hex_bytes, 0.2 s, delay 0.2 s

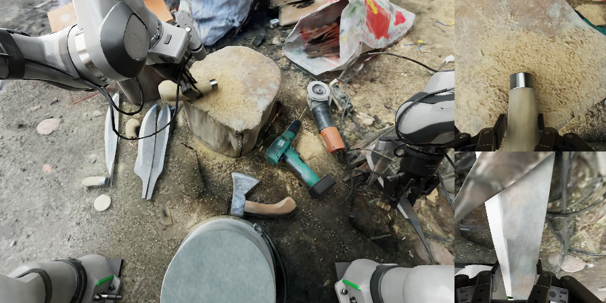R 487 624 135, 2 80 -60, 100 0 4, 44. L -91 499 434, 36 92 15, 36 0 -93, 42. Camera 711, 0 90 43, 100 0 0

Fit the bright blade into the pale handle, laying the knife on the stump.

6C28197B07C16DA793F3D7FD8018047FC7FB7FCF86
